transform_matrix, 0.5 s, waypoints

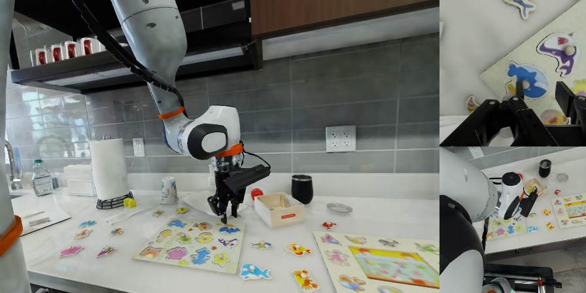R 476 -76 67, 13 7 -99, -90 43 -9, 37. Camera -8 -313 352, 88 46 -11, 46 -89 -7
matrix: -0.415 -0.900 0.133 0.476 -0.902 0.427 0.073 -0.076 -0.122 -0.089 -0.988 0.067; gripper: 0.037

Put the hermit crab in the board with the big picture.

matrix: -0.434 -0.901 0.002 0.592 -0.901 0.434 0.008 -0.044 -0.008 0.002 -1.000 0.048
